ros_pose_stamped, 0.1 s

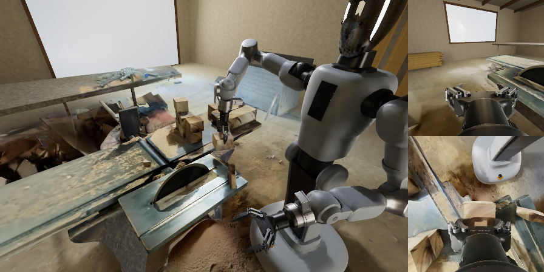R 353 -317 113, 2 1 -100, 14 99 1, 84. L 546 220 117, 96 -15 -24, -16 -99 -2, 102. Camera 761 528 720, -28 -80 -53, -94 33 0
right_pose: {position: {x: 0.3535, y: -0.3169, z: 0.1126}, orientation: {x: 0.069, y: 0.998, z: 0.007, w: 0.009}}
right_gripper: {position: 0.0841}
left_pose: {position: {x: 0.5456, y: 0.2198, z: 0.1167}, orientation: {x: 0.786, y: -0.067, z: 0.613, w: 0.042}}
left_gripper: {position: 0.1018}

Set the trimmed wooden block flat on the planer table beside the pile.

right_pose: {position: {x: 0.3491, y: -0.3476, z: 0.1236}, orientation: {x: 0.066, y: 0.998, z: 0.006, w: 0.013}}
right_gripper: {position: 0.0430}
